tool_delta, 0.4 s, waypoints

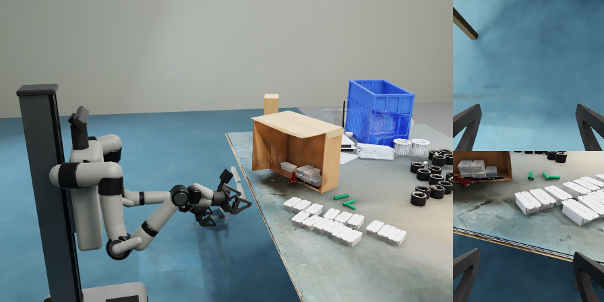R 63 753 1537, 90 22 39, 39 0 -92, 89. L -72 1105 2035, 70 66 28, 20 20 -96, 89. Base. Camera 830, 0 34 94, 100 0 0

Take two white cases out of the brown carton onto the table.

R500500501500500500500 L501500500500500500500 B520499519
